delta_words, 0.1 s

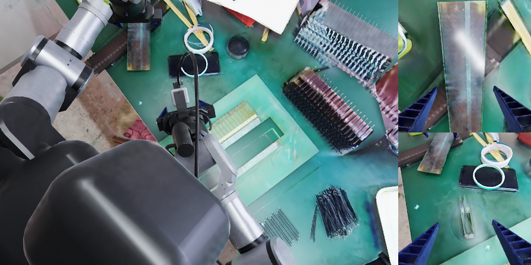R -48 1001 313, -18 68 71, 97 0 25, 92. L -187 1019 576, 0 98 18, 100 0 2, 96. Camera 1057, 0 97 23, 100 0 0

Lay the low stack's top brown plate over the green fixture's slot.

R left 3 up 7 near 3 cw 1 tipright 1 open 1 L right 0 tipaway 0 open 1
